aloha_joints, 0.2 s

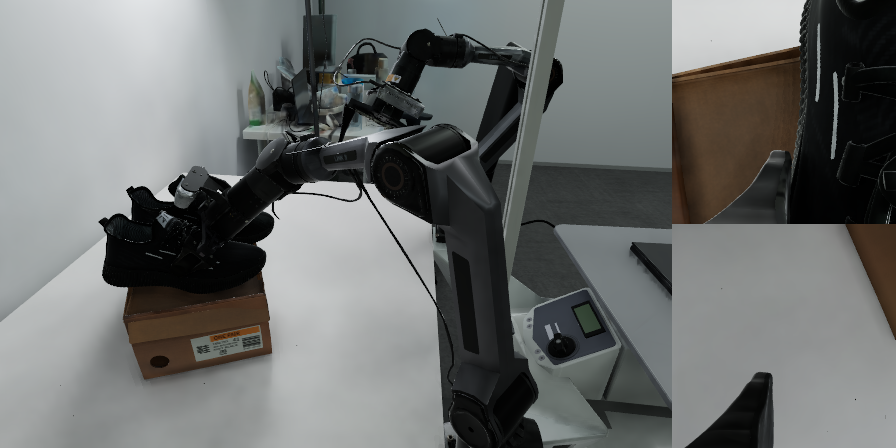R joints 15 51 -55 27 66 -86, 197 -152 261, 38 49 -79, 91 -2 42, 99. L joints -40 105 -81 53 45 -78, 455 109 170, 73 13 -67, 17 -98 -1, 87. Camera 121 661 552, 14 -86 -48, -99 -16 0
[-0.704, 1.833, -1.422, 0.924, 0.786, -1.362, 0.87, 0.258, 0.899, -0.952, 0.476, 1.144, -1.505, 0.99]

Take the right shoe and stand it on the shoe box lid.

[-0.699, 1.839, -1.424, 0.937, 0.787, -1.363, 0.52, 0.258, 0.899, -0.952, 0.476, 1.144, -1.505, 1.00]
